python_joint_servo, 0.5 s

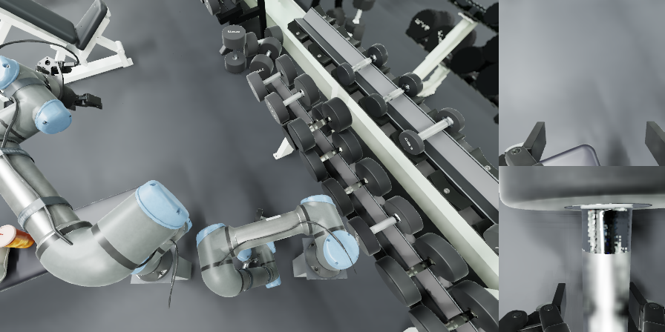R joints 14 -185 -117 29 89 120, 58 -32 38, 2 -6 -100, -30 -95 5, 56. L joints -44 -73 -101 -76 71 40, 469 518 920, 46 -1 -89, 3 -100 2, 87. Camera -123 -35 1574, 47 -1 -88, -2 -100 0
right.servo_j([0.238, -3.237, -2.044, 0.500, 1.559, 2.101])
right.gripper.move(0.056)
left.servo_j([-0.769, -1.283, -1.764, -1.323, 1.236, 0.690])
left.gripper.move(0.087)

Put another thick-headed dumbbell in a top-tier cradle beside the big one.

right.servo_j([0.238, -3.241, -2.066, 0.556, 1.564, 2.098])
left.gripper.move(0.088)
